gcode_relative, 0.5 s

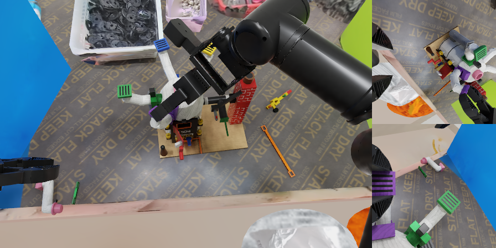R 454 64 279, -19 67 -72, 74 -39 -55, 36. L 319 298 272, 25 -73 -63, -49 -66 57, 38. Camera 146 3 873, 42 0 -91, 0 -100 0

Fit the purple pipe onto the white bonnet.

T1 G91 G1 X-5.8 Y2.6 Z-3.8 A-2.4 B-4.4 C0.0 S0.0
T2 G91 G1 X0.0 Y0.0 Z0.0 A0.0 B0.0 C0.0 S39.2
